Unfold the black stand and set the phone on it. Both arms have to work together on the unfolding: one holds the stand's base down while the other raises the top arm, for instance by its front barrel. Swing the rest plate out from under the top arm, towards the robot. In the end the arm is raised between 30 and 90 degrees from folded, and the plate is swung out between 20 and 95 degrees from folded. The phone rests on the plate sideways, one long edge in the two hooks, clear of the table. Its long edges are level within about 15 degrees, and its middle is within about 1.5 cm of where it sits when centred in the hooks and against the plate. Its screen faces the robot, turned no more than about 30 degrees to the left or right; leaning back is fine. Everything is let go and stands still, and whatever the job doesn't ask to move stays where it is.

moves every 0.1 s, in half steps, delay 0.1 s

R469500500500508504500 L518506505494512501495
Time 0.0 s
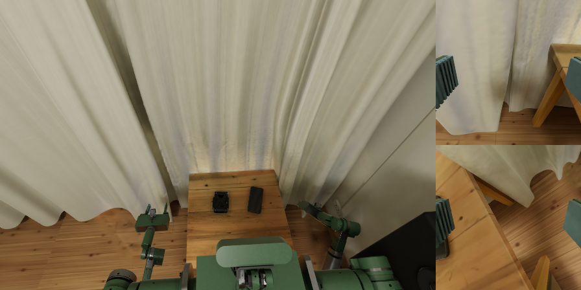C550 R610787381495581558581537455086e602785279 L413787391498536593600497504086e414781243

R440494505502514508500 L535510508488522499495
R400494504500522513500 L557516512477538498486
R367492505500530518500 L576522519468550498487
R358492505501532520500 L577520520463552493484
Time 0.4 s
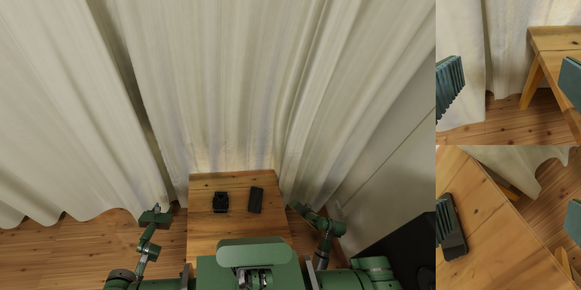C550 R594788381497582557570542443086e588783277 L424791393519549585598494482074e393778254

R358494505501532520500e412470479 L577518520463552489487
R362496505500530518500e439474485 L578516522469550486484
R365498506500528518500 L576516523474548484487
R372504507500530518500 L574516524487548482483
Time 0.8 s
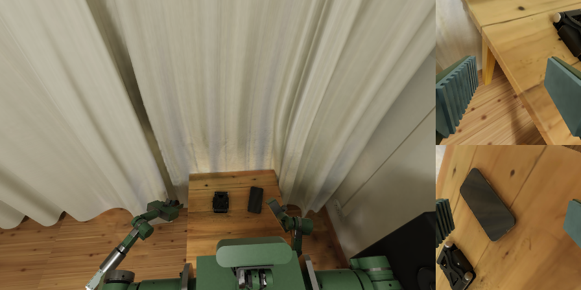C550 R564788382500582557547550427086e567776272 L442797397552565555583477449052e364764285

R375508508500530518500e456476501 L577512525497546479486
R365514510500526518500e475486517 L578516524508546480484
R362522514500522513500 L580514528522546481487
R367530516500522513500 L581516525530546483484
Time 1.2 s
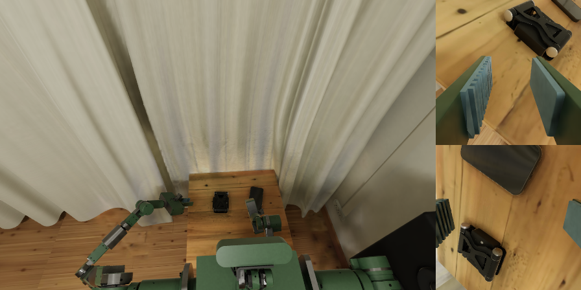C550 R535793382501584554522553418086e556769272 L458801402576556531554471421029e362756306

R373536517502520513500e506508571 L585516523533548486487
R383536519501520511500e510508584 L583518520531548491488
R391536522501520511500 L579516521530546494490
R423522520502514508500 L557510517522532496491
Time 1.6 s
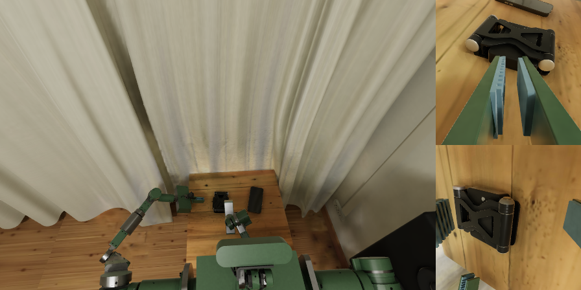C550 R507802384503585553502553415086e554769284 L475806406589545511517491402008e379761320

R453510514502506504500e507498556 L537504511514518497494
R478504511e510502535 L518504505506508499500
R497496508 L505502502
R503496505
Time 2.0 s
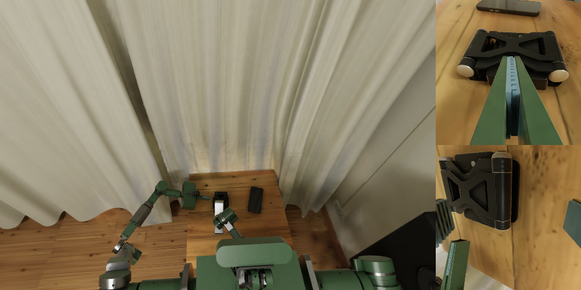C550 R497804385502585553497553415086e554768293 L482806408590543503504501400000e388761328

R503498505
R501496506
R501496506
R502498504
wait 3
R500504504500500500460 L507502501
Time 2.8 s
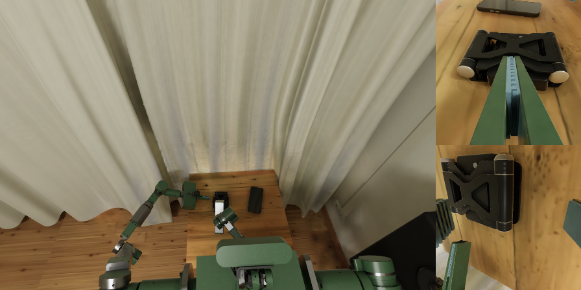C550 R497804386503584554497554416086e554768294 L482806408590543503504500400000e389761328

R500510509500500500460 L517504503
R499516516500500500466e525508541 L530508503
R497520521500500500484e533510555 L538512506
R499520525500498500494 L534512506
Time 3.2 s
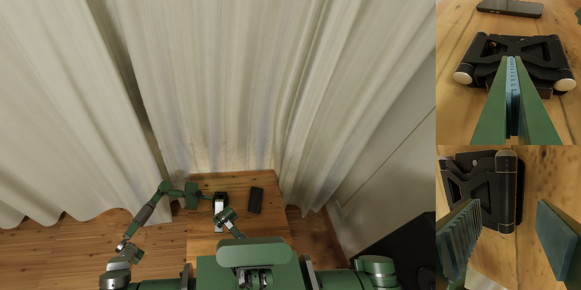C550 R497806388502584554497554416040e557768298 L486808409590543504504500400000e392762329

R501520524 L529512504
R499520521 L516516501
R500518518e525502543 L504516500
R501516515e529504546 L498514501
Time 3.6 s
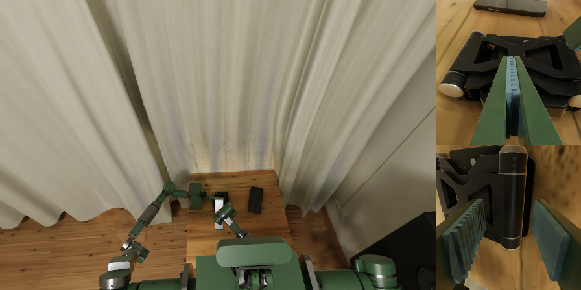C550 R497811393502585553497553416036e559768304 L491811409590543503504499400000e396762330

R502514517 L497510499
R501512511 L497506499
R501510506 L498504501
R500504504500500500463e514502520
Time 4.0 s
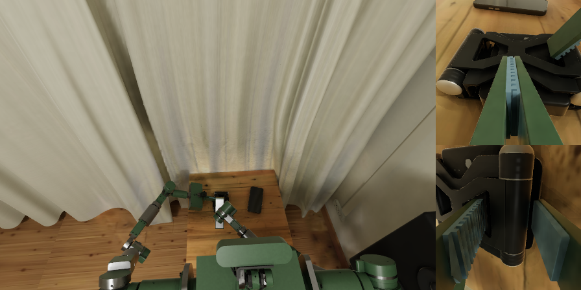C550 R498814395503585553497553416036e563769309 L491812409591542503504499400000e397763331

R500500500500500500463e514500520
R501500502502500499472
R501500502500500500472
R500500500500500500472
